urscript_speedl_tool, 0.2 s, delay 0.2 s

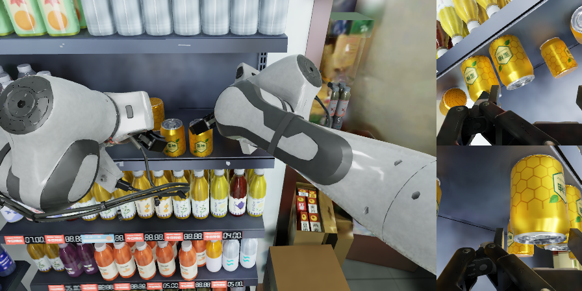R -42 384 654, -60 62 51, -64 1 -77, 75. L -168 341 557, 15 58 80, -81 -39 43, 89. Camera 474, 0 57 82, 100 0 0

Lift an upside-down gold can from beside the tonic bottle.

speedl(in_tool([-0.003, -0.002, -0.025, 0.02, 0.01, 0.00]), a=5) # right
rq_move(40) # right
speedl(in_tool([0.024, 0.079, 0.033, -0.17, 0.09, -0.34]), a=5) # left
rq_move(0) # left
